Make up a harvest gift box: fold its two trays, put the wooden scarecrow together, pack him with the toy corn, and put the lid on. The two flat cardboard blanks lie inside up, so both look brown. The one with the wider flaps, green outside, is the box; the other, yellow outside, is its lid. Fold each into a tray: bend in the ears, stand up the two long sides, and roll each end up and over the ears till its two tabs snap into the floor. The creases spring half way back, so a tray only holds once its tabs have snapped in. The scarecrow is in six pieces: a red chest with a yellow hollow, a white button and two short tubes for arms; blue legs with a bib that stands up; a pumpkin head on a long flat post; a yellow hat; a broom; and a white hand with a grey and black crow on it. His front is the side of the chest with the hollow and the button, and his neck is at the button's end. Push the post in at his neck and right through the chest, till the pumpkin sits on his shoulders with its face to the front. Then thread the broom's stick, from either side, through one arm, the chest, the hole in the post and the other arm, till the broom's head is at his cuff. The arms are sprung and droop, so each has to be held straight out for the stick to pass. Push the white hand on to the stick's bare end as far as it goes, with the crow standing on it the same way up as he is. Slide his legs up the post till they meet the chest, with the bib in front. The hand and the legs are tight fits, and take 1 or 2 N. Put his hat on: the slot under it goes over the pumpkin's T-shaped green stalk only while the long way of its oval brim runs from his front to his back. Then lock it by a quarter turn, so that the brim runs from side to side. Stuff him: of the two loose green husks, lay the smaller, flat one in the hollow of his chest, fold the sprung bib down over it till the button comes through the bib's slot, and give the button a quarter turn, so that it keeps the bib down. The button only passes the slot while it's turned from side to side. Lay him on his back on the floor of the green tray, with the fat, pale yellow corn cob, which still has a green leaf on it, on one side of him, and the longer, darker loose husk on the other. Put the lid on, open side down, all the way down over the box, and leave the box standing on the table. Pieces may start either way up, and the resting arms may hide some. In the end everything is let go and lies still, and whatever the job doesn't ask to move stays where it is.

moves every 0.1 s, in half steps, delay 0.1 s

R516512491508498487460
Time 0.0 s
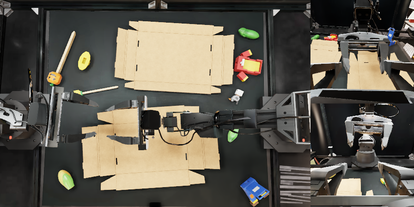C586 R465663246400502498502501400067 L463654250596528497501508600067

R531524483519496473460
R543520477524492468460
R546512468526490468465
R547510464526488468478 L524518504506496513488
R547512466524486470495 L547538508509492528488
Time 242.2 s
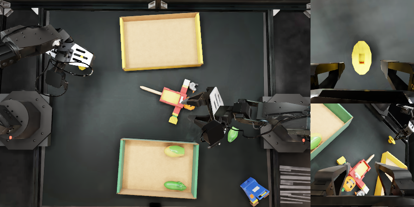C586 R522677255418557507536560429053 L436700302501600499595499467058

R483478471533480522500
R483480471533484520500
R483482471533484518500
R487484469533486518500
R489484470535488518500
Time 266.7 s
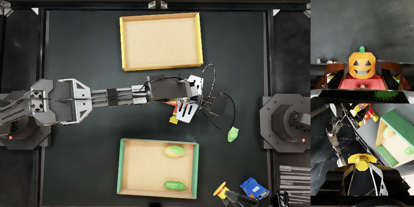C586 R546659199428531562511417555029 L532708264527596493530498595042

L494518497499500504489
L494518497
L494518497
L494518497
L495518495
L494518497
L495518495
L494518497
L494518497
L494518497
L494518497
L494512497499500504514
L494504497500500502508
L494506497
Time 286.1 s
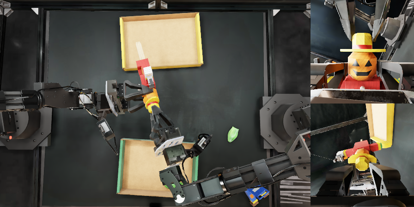C586 R498654257472534590499407536028 L500657266600494502493407535042

R501504514506496477490
R505500509501504494490
R505498505
R508498501
R509496495
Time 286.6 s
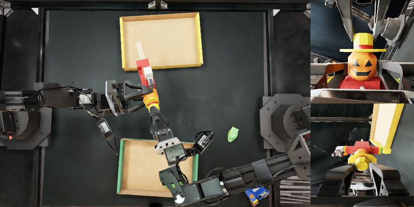C586 R498654257472535589490406534028 L500657266600493502493407535042

R510494492
R507496493 L499502504
R507498497 L499504506
R506500499 L496506509
R506498499 L496506509
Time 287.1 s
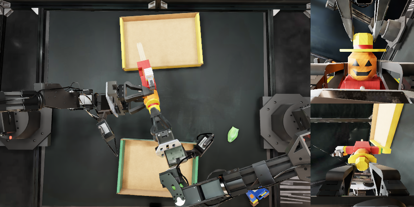C586 R499653256473535589491406534028 L501656265600493500493407535042

R506500499 L496506509
R506500499 L496506509
R506500499 L496506509
R506500499 L496506509
R506500499 L496506509
R506500499 L496506509
R501502496 L496506509
R497500493 L496506509
R497502493 L498506510
R496504487 L498506510
R495502481 L498506510
R495502481 L498504512
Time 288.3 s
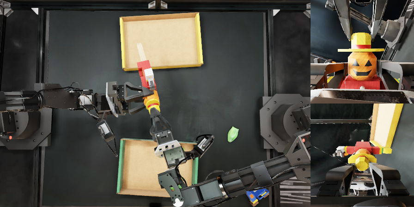C586 R499653255475535590491406534028 L501656264600493500493407535042

R495502481 L496504509
R497502481 L497504508
R497502481 L499506508
R497502481503496496490 L497504508
R497504481 L497504508
R497504481503496496490 L499502506
R497504483503496496490 L499502506
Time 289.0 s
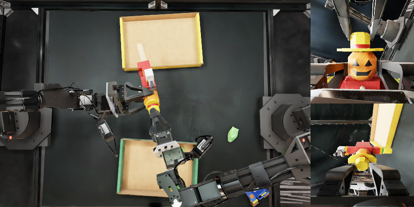C586 R498653255476535590491406534028 L501657264600493500494407535042

R497502483 L499502506
R499500484 L499500506
R499500484 L499500506
R499500486 L499500506
R500498486 L499500506
R499500486 L499500506
R499500486 L499500506
R499500486 L499500506
R500498486 L499500504
R500500486 L499500506
R499498486 L501498506
R499500486 L499500506
R500500486 L499500506
R499500486 L499500504
R499498486 L499500504
R500498488 L499500506
R499498486 L499500506
R500500488 L499500504
R499498486 L499500506
R500498488 L499500506
R500498486 L499500506
R500498486 L499500506
R499500486 L493510505512496512490
R499498486 L487520502522496522490
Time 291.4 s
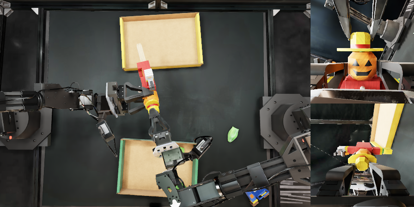C586 R498653255476535591490406533028 L500657264600495500495406533042

R500498488 L484528501529496530490
R500496488 L480534500531496532490
R502494490 L476542500534498535490
R502492490 L474552497536502539490
R500494502 L472562495535504543490
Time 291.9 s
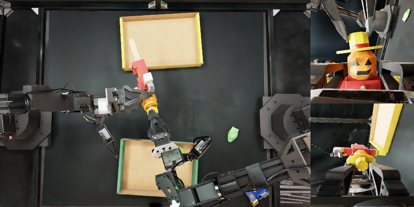C586 R497655254475535590488406533029 L498658264599511503510401512043

R498496514 L470568495537506545490
R501490514 L470572495538508547490
R505484517 L469580492538510551490
R507478516504504503519 L467584490537514553490
R509472518503504505519 L464592487535516557490
